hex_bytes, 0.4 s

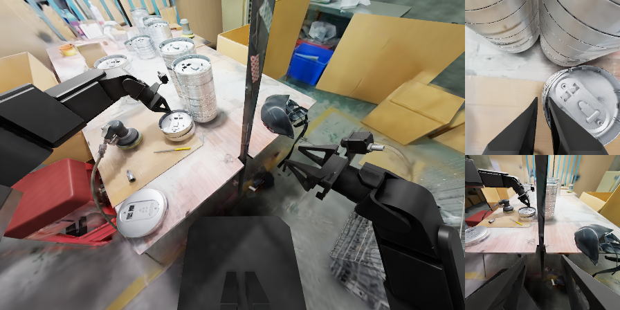R 151 275 159, -64 31 71, 74 -1 67, 54. L -294 385 465, 29 91 31, 72 1 -70, 18. Base. Camera 461, -1 86 51, 100 1 0

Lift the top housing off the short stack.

8008008008008008007347D38298497DA7D780EF27800800800
